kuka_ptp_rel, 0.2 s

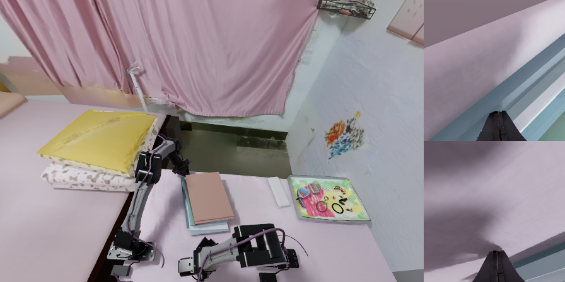R joints 98 114 58 -47 33 -39, 51 -35 14, 56 -12 -82, 54 80 26, 0. L joints -11 154 127 -86 42 5, 392 119 24, -43 -60 -68, 5 -76 65, 0. Camera -119 -13 924, 67 0 -74, 4 -100 3

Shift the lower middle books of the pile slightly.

R: PTP_REL {A1 -2.38, A2 0.10, A3 0.43, A4 0.68, A5 0.29, A6 -2.71}
L: PTP_REL {A1 -0.17, A2 -2.19, A3 -3.84, A4 2.40, A5 0.15, A6 -0.55}
